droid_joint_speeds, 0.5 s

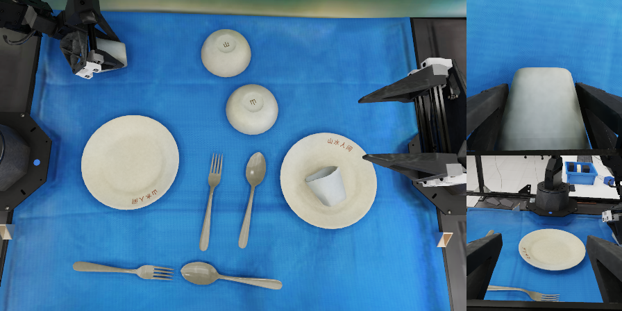R joints 2 -53 70 -1 -18 0, -10 -175 312, -3 100 0, 100 3 4, 67. L joints 68 5 53 -73 31 120, 252 256 37, 13 -58 -80, -98 -20 -1, 52. Camera -137 6 678, 24 -2 -97, 1 -100 2

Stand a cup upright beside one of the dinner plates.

[0.00, 0.00, 0.00, 0.00, 0.00, 0.00, 0.00, 0.09, -0.33, -0.02, 0.51, 0.20, -0.53, 0.41]
